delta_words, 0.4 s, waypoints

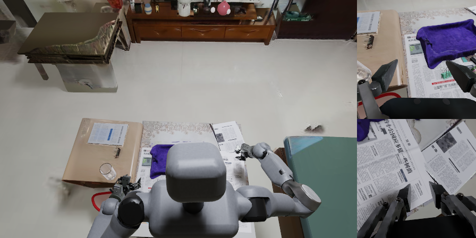R 381 1440 649, -25 91 33, 36 -23 90, 37. L -312 1354 470, 20 60 77, 97 0 -24, 88. Camera 1570, -2 83 55, 100 2 0

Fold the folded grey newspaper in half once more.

R right 7 down 76 away 83 tipnear 7 ccw 23 tipright 15 close 1
